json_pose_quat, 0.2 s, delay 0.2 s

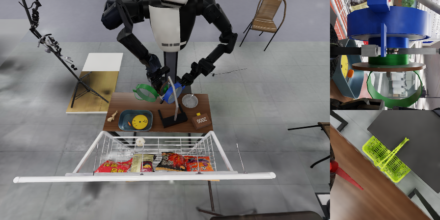R 343 -109 66, 1 9 -100, 75 66 7, 18. L 391 22 169, 68 -73 -5, -73 -68 0, 11. Camera 955 -73 953, -46 1 -89, 3 100 0
{"right": {"position": [0.343, -0.109, 0.066], "rotation": [0.014, -0.412, -0.910, -0.046], "gripper": 0.018}, "left": {"position": [0.391, 0.022, 0.169], "rotation": [0.273, 0.665, -0.290, 0.632], "gripper": 0.011}}

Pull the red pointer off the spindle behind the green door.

{"right": {"position": [0.349, -0.107, 0.037], "rotation": [-0.004, -0.385, -0.923, -0.003], "gripper": 0.000}, "left": {"gripper": 0.000}}
